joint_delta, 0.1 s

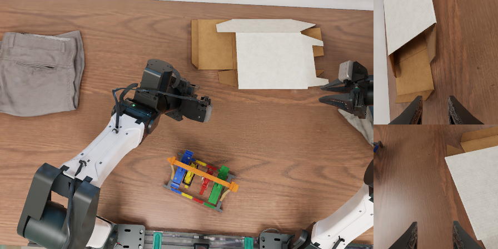R joints -25 121 103 -92 -52 -113, 370 -280 192, 16 80 -58, 98 -20 -2, 30. L joints -21 93 54 -5 21 81, 379 41 146, 50 -57 -65, -72 13 -68, 22. Camera 48 39 921, 29 2 -96, 6 -100 0

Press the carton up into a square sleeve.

R500500500500500500499 L476643461781548393501
